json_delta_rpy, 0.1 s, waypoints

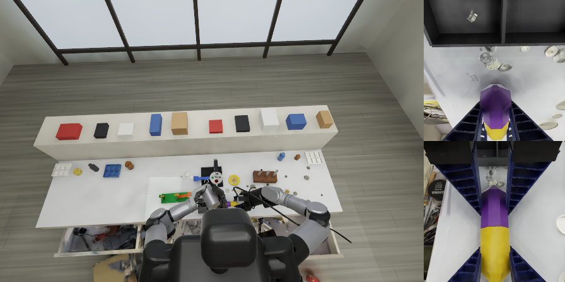R 297 -135 18, -3 69 -72, 100 5 1, 31. L 295 -80 17, 2 -33 -94, 100 4 1, 31. Camera 31 19 1317, 49 -2 -87, -5 -100 0

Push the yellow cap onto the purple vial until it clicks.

{"right": {"position": {"x": -1.9, "y": -1.0, "z": 0.0}, "rotation": {"roll": 0.4, "pitch": 0.3, "yaw": 0.1}, "grip": 0.45}, "left": {"position": {"x": -2.2, "y": -3.0, "z": 0.0}, "rotation": {"roll": -0.8, "pitch": 0.1, "yaw": -0.3}, "grip": 0.44}}
